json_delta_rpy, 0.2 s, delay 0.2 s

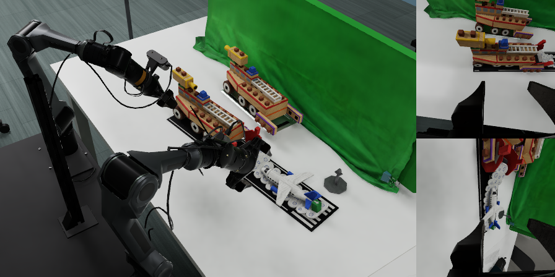R 363 -220 151, 68 10 -73, 72 12 68, 90. L 284 137 193, 58 6 -81, 13 -99 2, 89. Camera -192 -832 994, 41 62 -67, 84 -55 0

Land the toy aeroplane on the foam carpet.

{"right": {"position": {"x": -0.1, "y": -0.9, "z": 0.3}, "rotation": {"roll": -0.1, "pitch": -0.2, "yaw": 0.1}}, "left": {"position": {"x": 0.0, "y": -0.2, "z": 0.0}}}
